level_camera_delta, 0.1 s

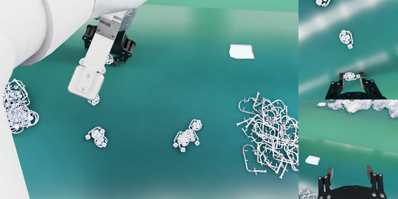R 508 558 360, -26 58 77, 94 -3 33, 71. L 67 690 354, 0 100 0, -96 0 29, 34. Camera 703, 20 91 36, 98 -21 0

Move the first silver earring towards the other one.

L499496500500500500493
